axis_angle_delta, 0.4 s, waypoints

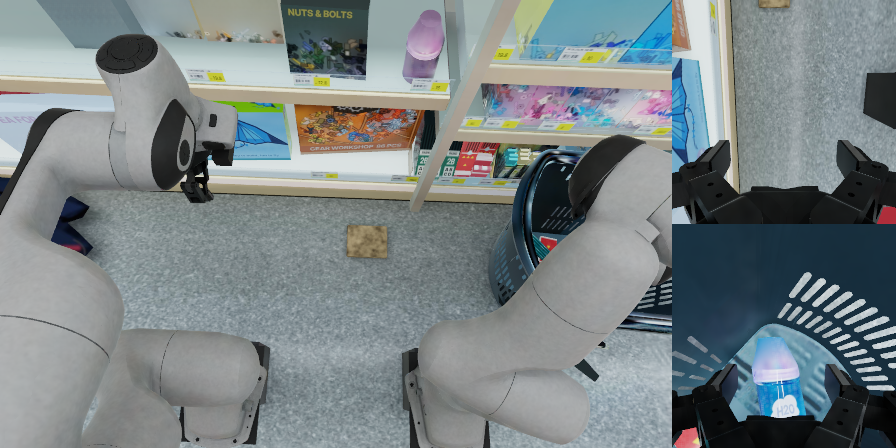R 346 -714 97, 11 -42 -90, -79 -58 17, 70. L 341 247 390, 3 -2 -100, -100 0 -3, 85. Camera -14 5 1114, 34 1 -94, 4 -100 1

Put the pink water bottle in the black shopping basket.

right position: 0.6 10.8 11.7; rotation: 0.82 0.24 0.52 5.9; gripper: 7.5
